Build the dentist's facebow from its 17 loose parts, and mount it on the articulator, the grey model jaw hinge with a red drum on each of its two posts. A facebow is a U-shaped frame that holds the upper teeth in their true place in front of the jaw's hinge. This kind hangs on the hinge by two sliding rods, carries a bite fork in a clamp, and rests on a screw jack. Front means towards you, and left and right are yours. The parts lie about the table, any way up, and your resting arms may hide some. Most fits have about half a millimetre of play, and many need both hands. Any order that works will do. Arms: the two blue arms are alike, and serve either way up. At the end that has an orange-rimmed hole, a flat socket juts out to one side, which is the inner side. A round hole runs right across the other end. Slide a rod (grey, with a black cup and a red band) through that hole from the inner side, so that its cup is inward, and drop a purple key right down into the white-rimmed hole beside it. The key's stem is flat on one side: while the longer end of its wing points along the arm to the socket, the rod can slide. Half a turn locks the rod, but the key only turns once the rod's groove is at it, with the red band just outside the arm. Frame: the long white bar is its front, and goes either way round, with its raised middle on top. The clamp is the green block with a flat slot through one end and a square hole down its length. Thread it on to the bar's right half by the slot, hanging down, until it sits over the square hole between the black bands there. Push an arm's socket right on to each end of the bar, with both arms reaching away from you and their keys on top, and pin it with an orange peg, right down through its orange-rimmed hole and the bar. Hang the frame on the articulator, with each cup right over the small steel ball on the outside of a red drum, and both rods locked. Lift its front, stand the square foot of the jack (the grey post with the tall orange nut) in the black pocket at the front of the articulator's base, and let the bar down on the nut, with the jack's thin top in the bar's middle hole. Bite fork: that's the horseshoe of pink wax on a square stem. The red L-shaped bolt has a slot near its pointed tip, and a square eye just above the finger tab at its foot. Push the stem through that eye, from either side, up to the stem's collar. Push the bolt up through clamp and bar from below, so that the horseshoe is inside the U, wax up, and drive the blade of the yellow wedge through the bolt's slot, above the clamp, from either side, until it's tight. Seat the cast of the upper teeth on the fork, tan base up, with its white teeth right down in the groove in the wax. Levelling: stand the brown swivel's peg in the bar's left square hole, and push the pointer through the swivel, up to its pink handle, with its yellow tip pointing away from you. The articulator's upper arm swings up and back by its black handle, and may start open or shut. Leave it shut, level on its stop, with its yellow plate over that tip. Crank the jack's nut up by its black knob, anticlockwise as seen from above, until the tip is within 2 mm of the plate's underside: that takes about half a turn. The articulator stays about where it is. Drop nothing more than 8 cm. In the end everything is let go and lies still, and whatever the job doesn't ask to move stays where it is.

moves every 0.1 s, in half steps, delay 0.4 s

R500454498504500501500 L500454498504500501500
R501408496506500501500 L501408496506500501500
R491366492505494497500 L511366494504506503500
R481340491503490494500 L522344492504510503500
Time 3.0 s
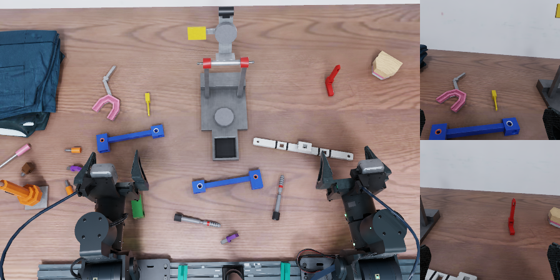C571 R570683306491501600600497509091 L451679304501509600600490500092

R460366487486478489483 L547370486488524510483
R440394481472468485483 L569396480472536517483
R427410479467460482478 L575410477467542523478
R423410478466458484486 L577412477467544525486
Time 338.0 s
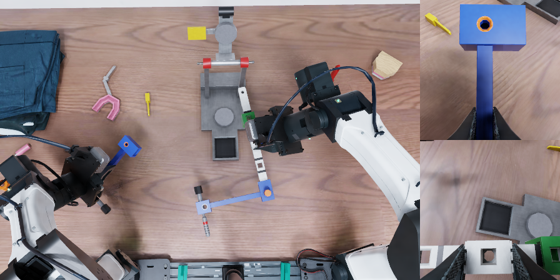C571 R523691310431572495474482595034 L444700302557561555571497430011

R419536453500468464490 L495470515514500501490
R422536449500468464490 L497470516514500501490
R429536444502470466490 L497472516513500498490
R433538441502470468490 L498472514513500498490
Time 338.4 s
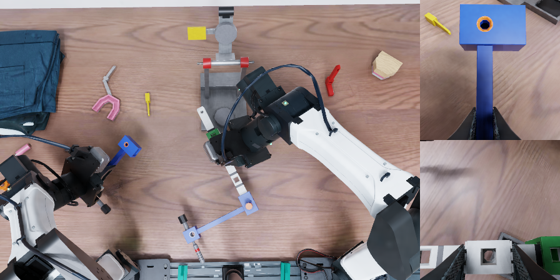C571 R506691301445581479452489587034 L444700302557561555571497430011

R455536447503478472490 L498470514513502498490
R472536454504484476490 L498470514513502498490
R493534481504494480490 L497470516514500501490
R504532501503500484490 L495470517514500501490
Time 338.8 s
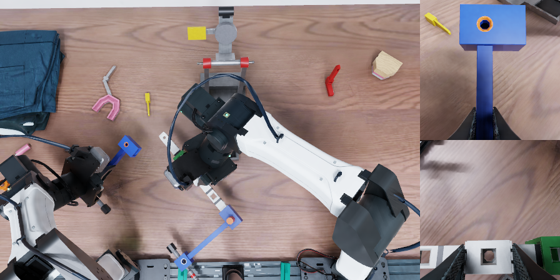C571 R491691290462587469433497575034 L444700302557561555571497430011

R506516509502502490490 L501482508509500497490
R507500507503502496490 L506494499503498496490
R505500507 L504492501
R505504507 L504492501
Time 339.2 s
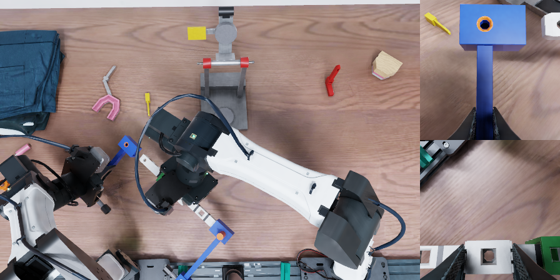C571 R487691283468589468428499569034 L444700302557561555571497430011

R505504507 L504490503
R505504507 L504488503
R505504507 L504488503
R505504507 L504488503
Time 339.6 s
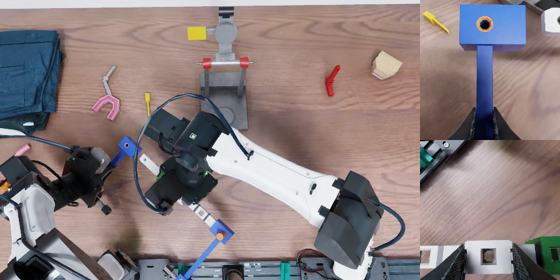C571 R487690283469589468428500569034 L444700302557562555571496430011

R505504507 L504488503
R505504505 L504488503
R503502505 L504488503
R504502503 L503488505
R504502503 L501490504
R502502502 L501494504
R502502502 L502494502
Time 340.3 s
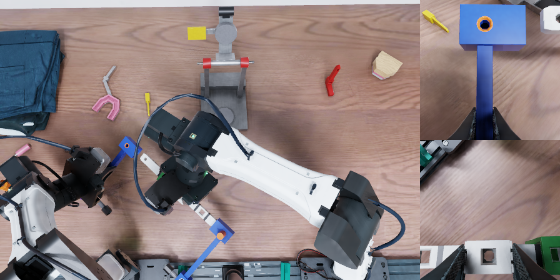C571 R487690283469590468428500569034 L444700302557562555572496430011

R502502502 L502496502
R502502502 L500496502
R502502502 L500496502
R502504502 L499496504
